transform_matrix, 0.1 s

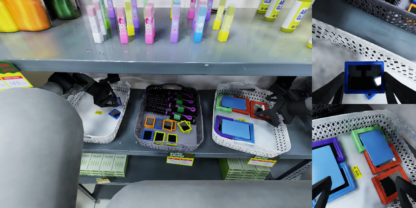R 457 -338 129, 64 38 -67, 68 -69 26, 86. L 553 245 66, 19 -55 -81, -94 -34 0, 51. Base. Camera 64 62 547, 70 0 -72, 0 -100 0
right matrix: 0.363 0.678 0.640 0.457 0.621 -0.688 0.376 -0.338 0.695 0.261 -0.670 0.129; gripper: 0.086
left matrix: 0.274 -0.942 0.195 0.553 -0.767 -0.336 -0.546 0.245 0.580 0.000 -0.815 0.066; gripper: 0.051
base: 0.000 0.000 0.000

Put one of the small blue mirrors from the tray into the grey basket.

right matrix: 0.362 0.679 0.639 0.457 0.621 -0.687 0.378 -0.338 0.695 0.260 -0.671 0.129; gripper: 0.087
left matrix: 0.259 -0.939 0.228 0.565 -0.706 -0.345 -0.619 0.234 0.659 -0.001 -0.752 0.091; gripper: 0.035
